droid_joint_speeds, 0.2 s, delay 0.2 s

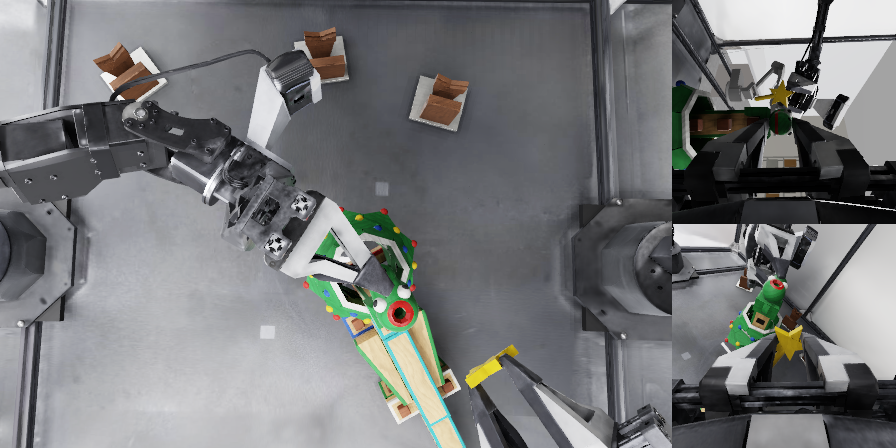R joints 51 -4 14 -72 102 77, -90 -135 350, 78 57 -28, 63 -65 43, 25. L joints 15 -1 20 -104 48 25, -15 -45 344, -51 -86 -4, -4 -2 100, 25. Camera -7 -11 712, 9 -1 -100, 2 -100 1

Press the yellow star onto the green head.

[-0.24, -0.11, 0.03, -0.62, -0.49, -0.47, 0.61, 0.00, 0.00, 0.00, 0.00, 0.00, 0.00, 1.00]
